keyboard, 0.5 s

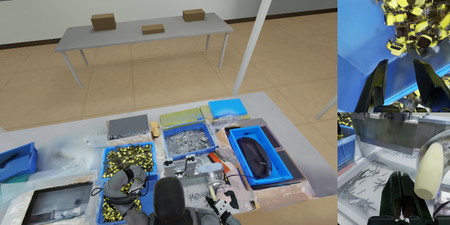R 177 979 253, -60 21 77, 79 0 62, 0. L -211 1017 348, -21 97 10, -89 -23 40, 34. Camera 1100, -3 74 67, 100 3 0

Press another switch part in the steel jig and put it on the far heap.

-
